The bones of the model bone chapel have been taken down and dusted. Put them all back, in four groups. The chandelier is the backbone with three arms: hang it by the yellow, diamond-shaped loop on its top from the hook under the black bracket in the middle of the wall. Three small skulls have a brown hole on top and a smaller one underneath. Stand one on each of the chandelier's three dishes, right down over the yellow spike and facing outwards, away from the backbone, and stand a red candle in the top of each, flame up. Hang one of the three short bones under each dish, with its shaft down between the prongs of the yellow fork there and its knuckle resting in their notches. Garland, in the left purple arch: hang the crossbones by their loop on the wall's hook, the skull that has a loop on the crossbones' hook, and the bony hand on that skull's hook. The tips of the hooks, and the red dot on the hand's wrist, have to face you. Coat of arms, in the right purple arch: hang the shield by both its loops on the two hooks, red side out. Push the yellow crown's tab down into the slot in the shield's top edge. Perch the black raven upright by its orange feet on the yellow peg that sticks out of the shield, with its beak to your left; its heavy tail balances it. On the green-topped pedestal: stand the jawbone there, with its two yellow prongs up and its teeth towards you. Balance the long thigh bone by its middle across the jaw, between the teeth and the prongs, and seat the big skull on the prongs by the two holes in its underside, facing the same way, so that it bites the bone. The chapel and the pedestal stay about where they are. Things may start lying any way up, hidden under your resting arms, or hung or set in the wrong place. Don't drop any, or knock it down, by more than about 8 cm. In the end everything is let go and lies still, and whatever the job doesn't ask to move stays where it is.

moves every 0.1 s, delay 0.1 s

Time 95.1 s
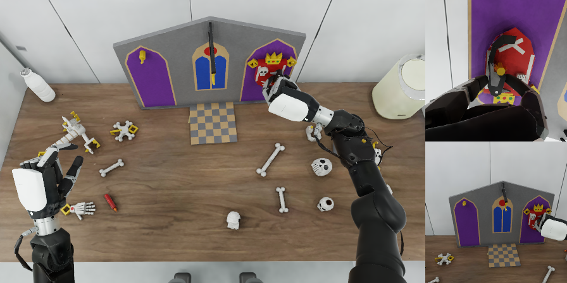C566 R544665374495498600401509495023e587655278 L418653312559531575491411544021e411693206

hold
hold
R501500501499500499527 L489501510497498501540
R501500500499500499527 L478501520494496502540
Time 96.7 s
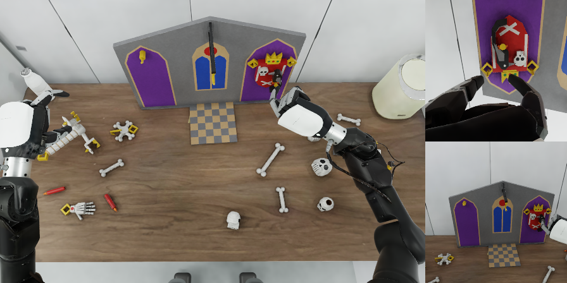C566 R548658358497506600401487497037e600662261 L412647336548572551512438577068e393676239

R511499481493500515500 L532496525490498509500
R509499485495500511500 L529497522493499505500
R509499486495500511500 L523507520491499501500e525499534
R509499485494500513500 L514520520488495498500e532505530
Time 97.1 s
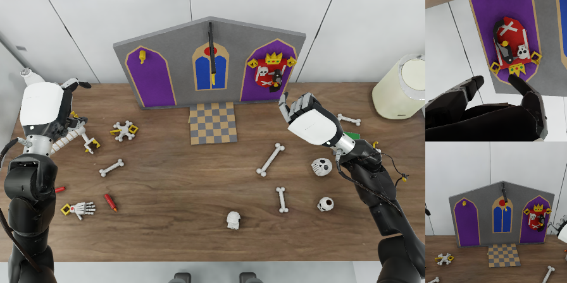C566 R552658352495513599405470499037e602666255 L421648343538582543515449585068e398673253

R507499487495501511500 L513523517489496495500
R507499486495501511500 L512526513489497495500
R507498484494500513500 L506531512487495496500
R506498486495500512500 L504529509488495496500e529508514
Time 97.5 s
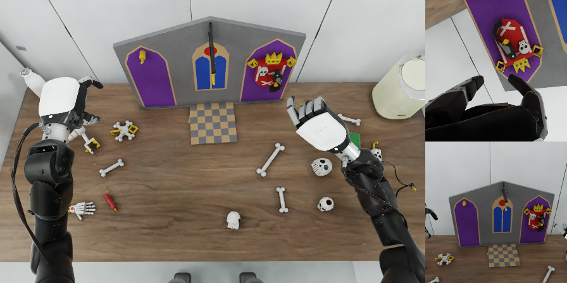C566 R555656348494519598411454503037e603669249 L423658348539586532506463593068e407674260

R507500486495500511500 L505531507488495496500e533511512
R507499485494500513500 L506534506487495494500
R506499486495500511500 L504531505488495495500
R505499486495500511500 L501532504489494496500e524507506
